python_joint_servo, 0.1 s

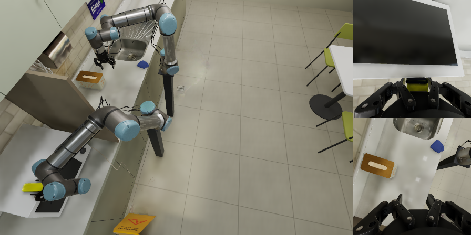R joints 121 -87 89 -92 -90 -78, 373 73 309, -1 -1 -100, -95 -32 1, 79. L joints 153 -51 58 14 -221 196, 418 970 297, 95 20 -24, -21 98 0, 66. Camera -353 928 1293, 10 -47 -87, -98 -21 0
right.servo_j([2.111, -1.519, 1.559, -1.610, -1.572, -1.360])
right.gripper.move(0.079)
left.servo_j([2.670, -0.890, 1.014, 0.247, -3.853, 3.428])
left.gripper.move(0.066)

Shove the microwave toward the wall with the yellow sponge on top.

left.servo_j([2.673, -0.895, 1.032, 0.200, -3.834, 3.401])
left.gripper.move(0.026)
